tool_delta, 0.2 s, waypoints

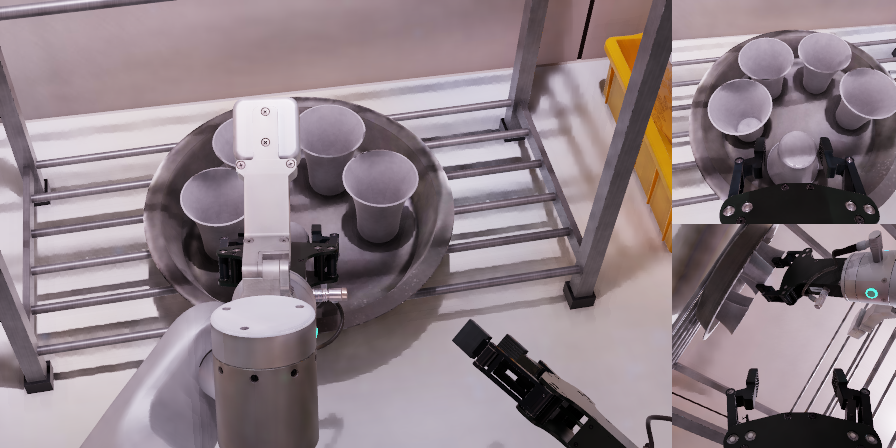R 108 598 376, -64 1 77, -46 -81 -37, 69. L -44 656 515, -2 55 83, 100 -1 3, 50. Camera 782, 0 78 63, 100 0 0

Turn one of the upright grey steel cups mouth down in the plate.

R500499499500499552501 L509507473500503502520
